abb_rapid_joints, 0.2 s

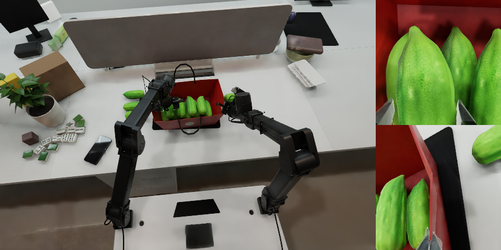R joints 12 99 60 -2 -8 37, 457 -186 110, 71 28 -65, -15 -84 -53, 3. L joints -24 141 134 -67 -4 -26, 499 93 79, 26 -6 -96, 4 -100 7, 54. Camera -99 29 918, 50 -3 -86, -9 -100 -2
T_ROB_R: MoveAbsJ [11.9,98.9,60.1,-1.7,-7.9,36.8], vmax, fine, tool0;
T_ROB_R: g_MoveTo 2.6;
T_ROB_L: MoveAbsJ [-24.4,140.7,134.3,-67.5,-4.4,-25.9], vmax, fine, tool0;
T_ROB_L: g_MoveTo 54.0;

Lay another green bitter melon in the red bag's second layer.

T_ROB_R: g_MoveTo 0.0;
T_ROB_L: MoveAbsJ [-23.9,137.5,135.6,-71.3,-3.2,-18.8], vmax, fine, tool0;
T_ROB_L: g_MoveTo 60.7;
